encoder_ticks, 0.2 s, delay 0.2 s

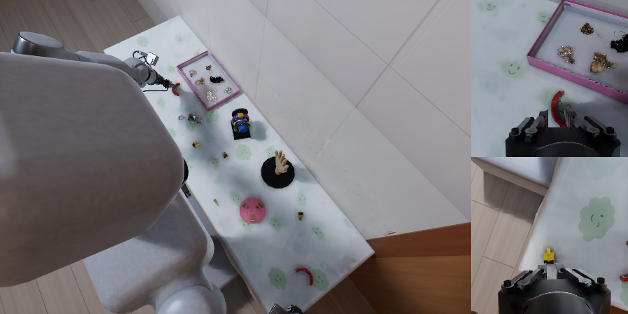R joints 38 -14 -119 118 -29 -3 -48, 156 -418 47, 0 0 -100, 92 39 0, 12. L joints 120 -12 -43 -81 -99 12 -5, 303 690 42, 46 22 -86, 43 -90 0, 25. Camera 107 -174 1105, 21 31 -93, 83 -56 0
2477,1885,697,3391,1714,2015,1504,12,3410,1917,1560,1126,925,2189,1988,25

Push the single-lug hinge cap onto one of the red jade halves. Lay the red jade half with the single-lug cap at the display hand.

2478,1900,678,3388,1715,1995,1519,36,3371,1927,1611,1140,915,2177,1994,25
